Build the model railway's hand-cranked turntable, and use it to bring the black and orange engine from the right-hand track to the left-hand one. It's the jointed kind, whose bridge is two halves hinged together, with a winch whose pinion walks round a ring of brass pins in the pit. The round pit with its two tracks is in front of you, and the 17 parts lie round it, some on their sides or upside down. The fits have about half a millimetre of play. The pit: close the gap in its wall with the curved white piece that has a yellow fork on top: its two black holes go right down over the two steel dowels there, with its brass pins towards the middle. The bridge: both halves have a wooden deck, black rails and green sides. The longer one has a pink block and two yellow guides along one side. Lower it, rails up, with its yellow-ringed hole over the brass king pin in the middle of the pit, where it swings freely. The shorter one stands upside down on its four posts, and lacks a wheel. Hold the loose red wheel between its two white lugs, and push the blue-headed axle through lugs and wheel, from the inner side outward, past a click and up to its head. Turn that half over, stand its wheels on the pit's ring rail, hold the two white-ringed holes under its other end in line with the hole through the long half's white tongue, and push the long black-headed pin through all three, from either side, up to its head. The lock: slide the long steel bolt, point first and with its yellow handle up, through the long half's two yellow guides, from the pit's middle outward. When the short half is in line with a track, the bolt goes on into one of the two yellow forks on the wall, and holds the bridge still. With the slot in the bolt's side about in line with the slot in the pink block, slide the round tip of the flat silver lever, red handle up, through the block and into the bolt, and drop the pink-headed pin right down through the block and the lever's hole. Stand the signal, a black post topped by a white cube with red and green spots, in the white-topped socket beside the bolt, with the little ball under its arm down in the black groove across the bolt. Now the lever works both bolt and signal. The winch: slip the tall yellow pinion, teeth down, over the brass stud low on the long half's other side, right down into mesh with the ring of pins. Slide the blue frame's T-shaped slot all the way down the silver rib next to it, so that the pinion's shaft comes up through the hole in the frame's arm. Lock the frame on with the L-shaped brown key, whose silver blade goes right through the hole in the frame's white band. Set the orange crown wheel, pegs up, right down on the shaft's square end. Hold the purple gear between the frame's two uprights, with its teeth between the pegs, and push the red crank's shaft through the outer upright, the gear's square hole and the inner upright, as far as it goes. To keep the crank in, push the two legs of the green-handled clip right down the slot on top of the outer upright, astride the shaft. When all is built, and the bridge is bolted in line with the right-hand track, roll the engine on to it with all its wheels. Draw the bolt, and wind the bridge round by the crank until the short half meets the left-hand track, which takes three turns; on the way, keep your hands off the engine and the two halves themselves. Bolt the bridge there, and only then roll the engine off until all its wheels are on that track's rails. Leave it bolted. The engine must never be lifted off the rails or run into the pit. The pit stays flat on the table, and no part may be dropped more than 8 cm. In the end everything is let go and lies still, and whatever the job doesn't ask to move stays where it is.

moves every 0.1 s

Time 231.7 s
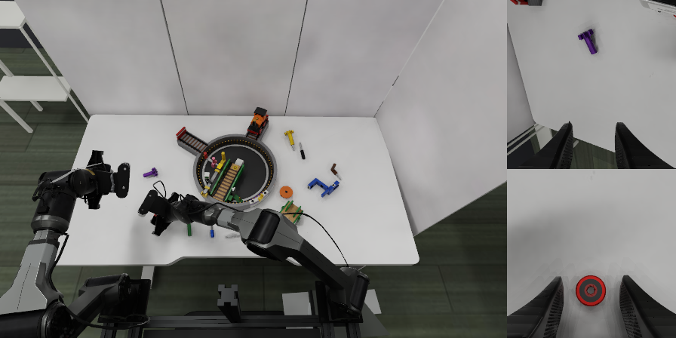C560 R421733343437574523533499594042 L400684349492586550494550413030

R496507501
R497505501
R498504500
R498503500
R498504500
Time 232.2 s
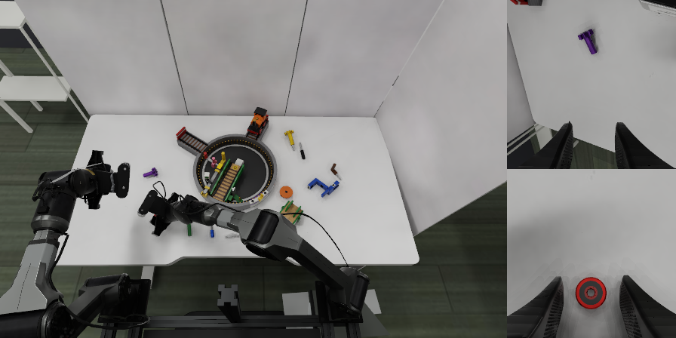C560 R420734343437574523533499594042 L400684349492586550494550413030

R498504500
R498503500
R499502500
hold
hold
hold
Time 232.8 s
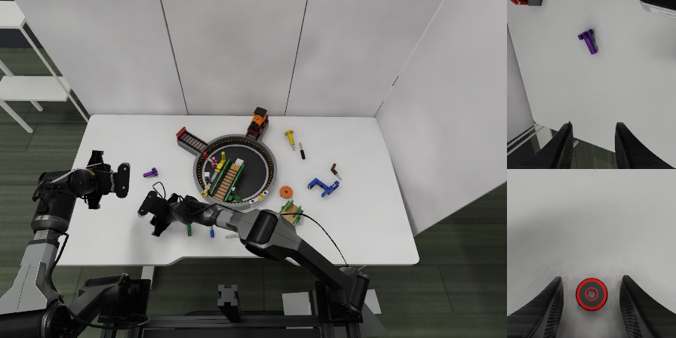C560 R420735343437574523533499594042 L400684349492586550494550413030

R500500500500500500460
R500500500500500500460
R500500500500500500473
R500500500500500500478
R500500500500500499478
